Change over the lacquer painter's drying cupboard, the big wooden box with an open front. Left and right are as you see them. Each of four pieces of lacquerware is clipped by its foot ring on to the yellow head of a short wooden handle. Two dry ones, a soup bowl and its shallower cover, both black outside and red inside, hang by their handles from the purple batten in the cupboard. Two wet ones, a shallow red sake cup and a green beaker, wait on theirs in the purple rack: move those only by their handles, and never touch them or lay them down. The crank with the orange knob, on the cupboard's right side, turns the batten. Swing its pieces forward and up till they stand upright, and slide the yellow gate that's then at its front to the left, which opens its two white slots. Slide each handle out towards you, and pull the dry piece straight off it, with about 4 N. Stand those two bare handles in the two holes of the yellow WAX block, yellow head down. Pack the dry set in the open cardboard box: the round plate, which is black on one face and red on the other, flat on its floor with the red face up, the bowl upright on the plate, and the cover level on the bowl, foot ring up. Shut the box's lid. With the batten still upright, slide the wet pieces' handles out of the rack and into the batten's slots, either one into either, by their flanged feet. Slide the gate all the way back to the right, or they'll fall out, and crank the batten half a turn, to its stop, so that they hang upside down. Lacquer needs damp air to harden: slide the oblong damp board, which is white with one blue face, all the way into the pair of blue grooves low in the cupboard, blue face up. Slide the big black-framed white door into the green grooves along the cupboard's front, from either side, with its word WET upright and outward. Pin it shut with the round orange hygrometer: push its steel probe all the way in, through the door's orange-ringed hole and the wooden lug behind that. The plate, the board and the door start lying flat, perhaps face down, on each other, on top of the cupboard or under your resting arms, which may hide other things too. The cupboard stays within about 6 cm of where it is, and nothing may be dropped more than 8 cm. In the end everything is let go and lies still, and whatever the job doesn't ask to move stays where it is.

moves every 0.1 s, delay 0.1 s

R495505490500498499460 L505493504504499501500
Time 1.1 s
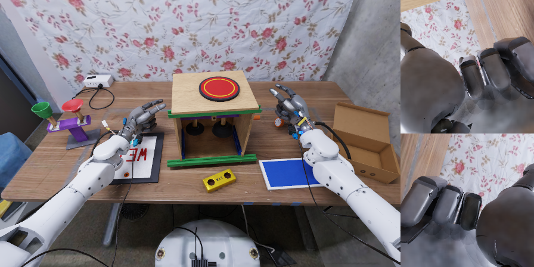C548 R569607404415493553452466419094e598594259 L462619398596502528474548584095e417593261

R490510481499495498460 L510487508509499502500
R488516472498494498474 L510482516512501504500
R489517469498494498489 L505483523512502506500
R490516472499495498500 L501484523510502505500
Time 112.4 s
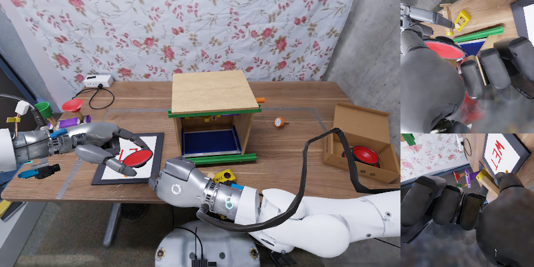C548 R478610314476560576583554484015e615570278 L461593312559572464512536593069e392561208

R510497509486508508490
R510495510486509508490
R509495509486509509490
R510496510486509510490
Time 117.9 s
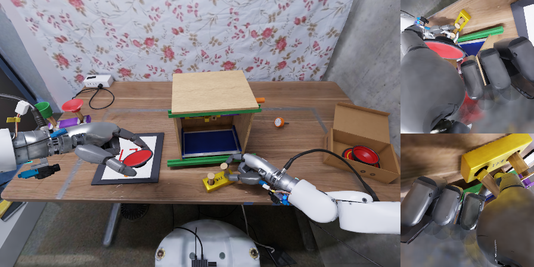C548 R520640335423563498496492400015e627562261 L461593312559572464512536593069e392561208

R499504500
R501505501
R504506501
R505506501
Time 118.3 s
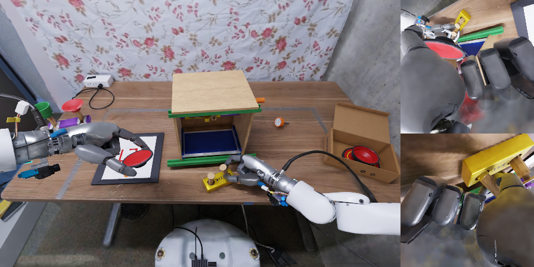C548 R520642335422563498496492400015e626564262 L461593312559572464512536593069e392561208

R504504501
R502502501
hold
hold
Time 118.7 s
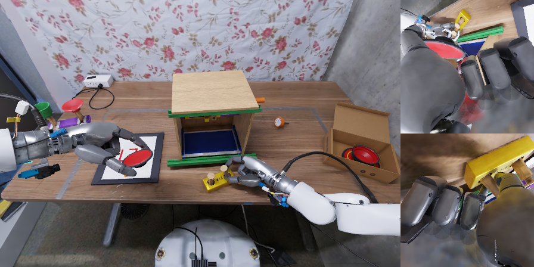C548 R520643335422563498496492400015e626564262 L461593312559572464512536593069e392561208

R501501501
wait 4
R501500501500500499529 L507500499500499496490
R501500501500500499529 L515500498501497492490
R500499500500500500519 L524502496501495486490
L529503494501494483490
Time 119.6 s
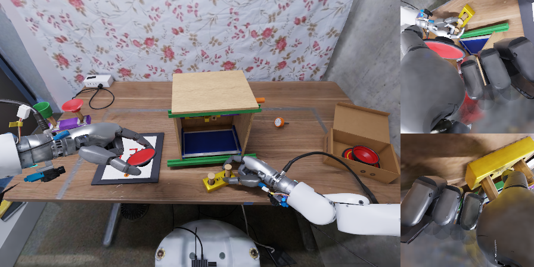C548 R520644335423564499495492400036e626564261 L465592313566568468512533594069e394563206

R505493500 L531505493500494482490
R510487500 L532505494500495482490
R516478501 L532505494500494482490
R519471501 L531505495500494482490
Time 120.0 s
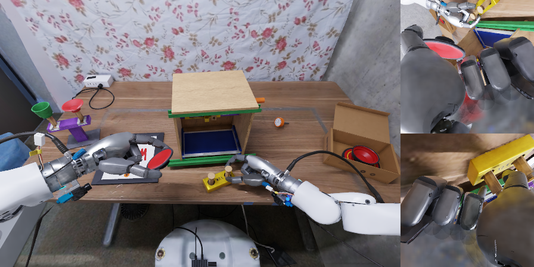C548 R524641335423564498495492400037e627561261 L477593311583550476511528595069e403570199

R516475502503495504500 L532504494500494481490
R509482501504491509500 L532504495500494482490
R511489501504489511500 L533504495500494482490
R513490501505489511500 L533504495501494481490
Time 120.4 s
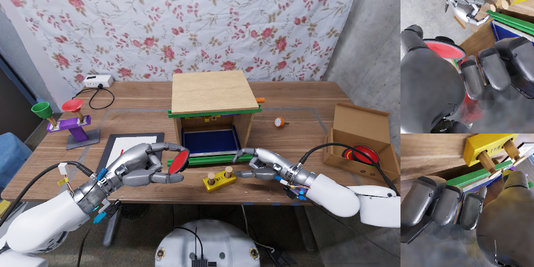C548 R529632334418557493504495400037e629557260 L489593310595528485509523597069e414577195

R514488502506491512516 L533504495500494481490
R513487501505492513516 L532504495500494482490
R509485498505494514508 L527503496500495485490
R506483496506496515500 L522503497500496488490
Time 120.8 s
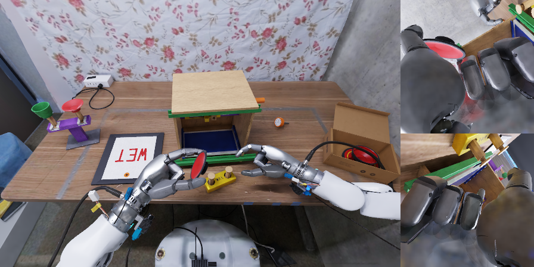C548 R532626333410541485518504402052e624565264 L501594308600504493506519598069e427583193

R498479491507500515500 L512502499500498494490
R493477487507504514500 L505502500
R486473483506506513500
R482472482505508511500
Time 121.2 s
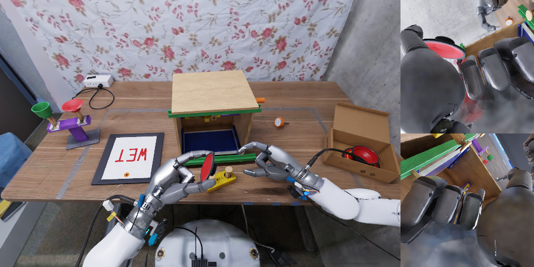C548 R531617329403523490514518403053e620573263 L505594308600497496505519598069e433586193

R483476483504507508500e503504474
R485477481503508505500e506501470
R485475480503510504500
R483473478503509505500
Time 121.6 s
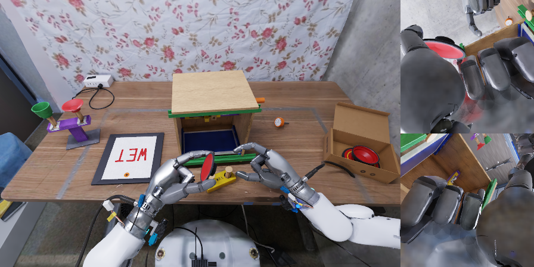C548 R525609323401514503500524403053e621574254 L505595308600497496504519598069e433586193

R485475477503509503500
R489478478502509501500e504496469
R491481481501507501500e502498468
R494485485501506501500
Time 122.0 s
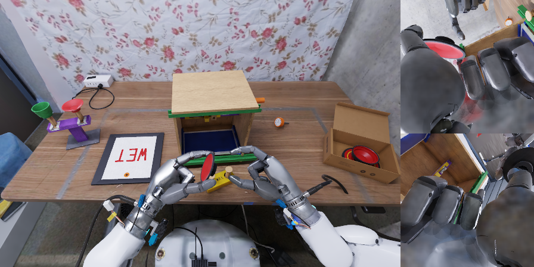C548 R520601315402511515488528405053e624572245 L505595308600497496504519598069e433586193

R497489491501504501500
R497491491500503501500
R498492492500503500500e498501480
R497493492e496502477
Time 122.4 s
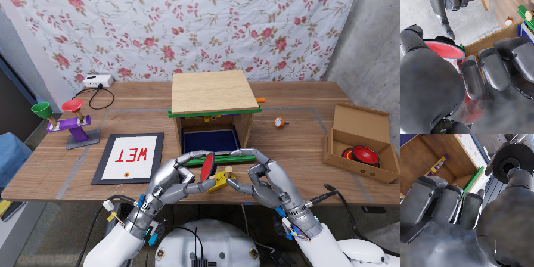C548 R518597311403510522481528406053e624571238 L505595308600497496504519598069e433586193

R499494495500503500500
R499494495501503500500
R498493494501502500500
R498493495500502500500e495502479
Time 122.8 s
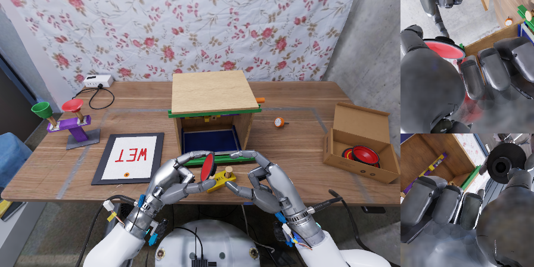C548 R517594308404510526478529407053e624571231 L505595308600497496504519598069e433586193

R499495496e495503481
R501498498
hold
hold
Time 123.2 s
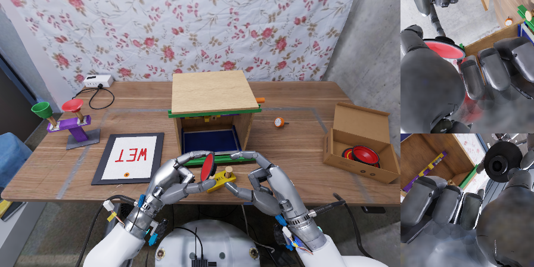C548 R517593307404510528476529407053e622572226 L505595308600497496504519598069e433586193

hold
R492500500
R485502501
R486503502500500499500e486514485
R489502503e485513482
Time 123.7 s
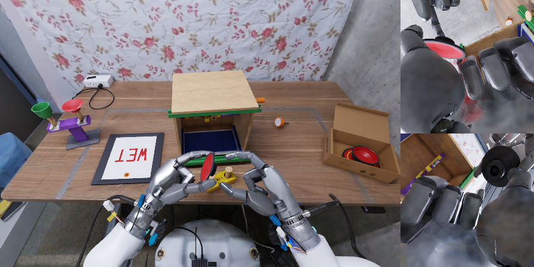C548 R513594307404511527477529407053e620574225 L505595308600497496504519598069e433586193

R493501504
R494500503
R493501502
R495501502e488508488
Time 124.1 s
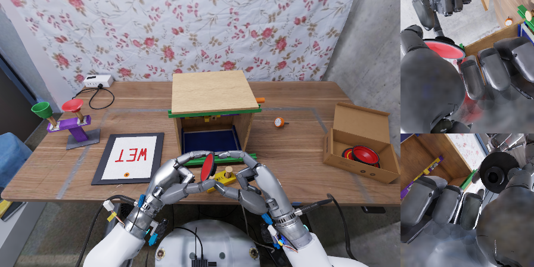C548 R510594307404511527477529407053e616578220 L505595308600497496504519598069e433586193

R495501502500499500490e486509485
R497501503500500500490
R496501503
R497500501500500500460
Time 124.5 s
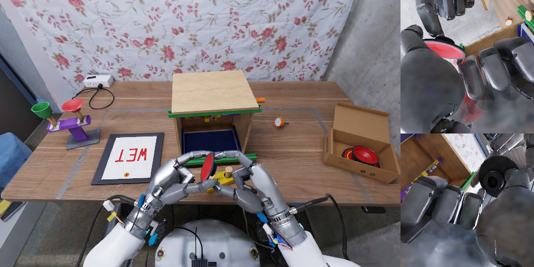C548 R508594308404511527477529407045e612581217 L505595308600497496504519598069e433586193

R499500501500500500460
R499500500500500500476e495502494
R499500500500500500476e495502494
R500500500500500500476
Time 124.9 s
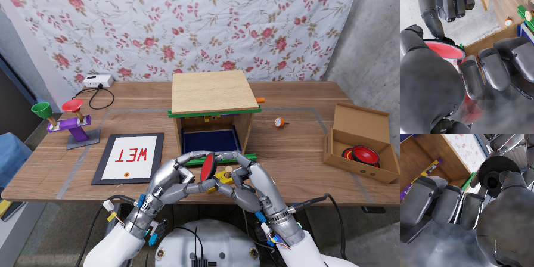C548 R507594308404511527477529407028e611582216 L505595308600497496504519598069e433586193

hold
hold
L500499499500500500525
L500499499500500500525
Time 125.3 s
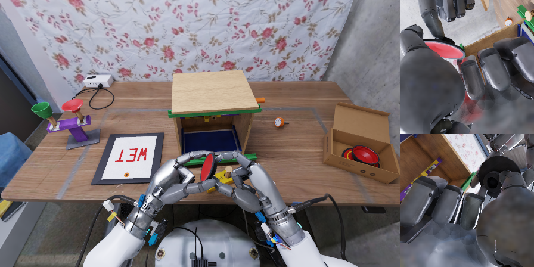C548 R507594308404511527477529407028e610582215 L505595308600497496504519598069e433586193

L500500500500500500519
hold
Re495502493 L496501500
Re494502492 L492500500
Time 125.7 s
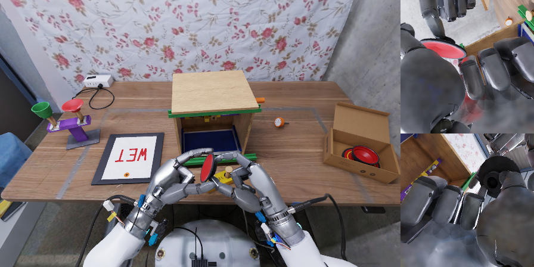C548 R507594308404511527477529407028e611582215 L505595308600497496504519598087e433586193

R508500503500497496490 L485501500
R514499505500493493490 L481502500
R521495508502489490490 L475503500
R524494508502486488490 L471503500
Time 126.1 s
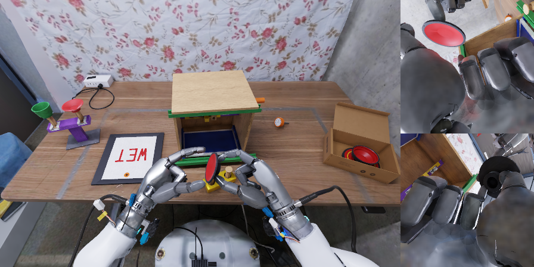C548 R511595309403517520486529405028e615578218 L499594309600496496504519598087e430585193

R524491508503487487490 L466504502505499500500
R521490506504488488490 L464505504510498500500
R514492503503491491490 L471506506509498500500
R513494503502492492490 L471506509508498500500
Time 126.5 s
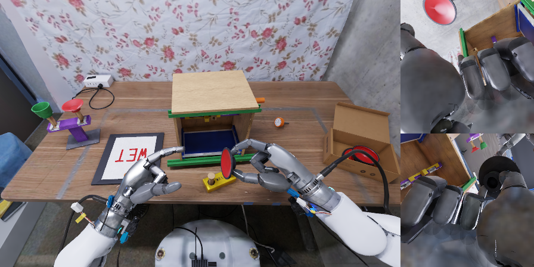C548 R519592312405532504508533406028e627564229 L486595309600495498503511599087e426586196

R514494501501491491490e508481508 L468506510508497500500
R516492503502491490490e506483504 L465507513509495500500
R516490503503492491490 L466507514507495500500
R516490503503492490490 L466508516506494500500
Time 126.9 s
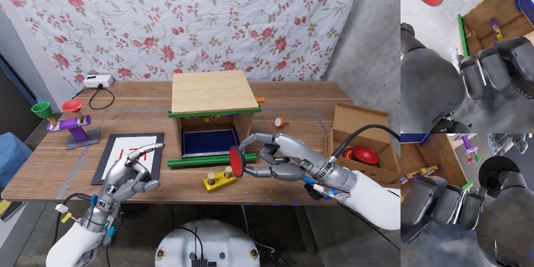C548 R524590312410542493522532408028e630557233 L475596312600494501499500600087e426590203

R515491501503492490490e504487503 L466507516506494500500
R515490501503492490490e501496498 L466507517504493499460
R517488502504492491490 L467507517503493499460
R517487503504492490490 L468508516503493500471
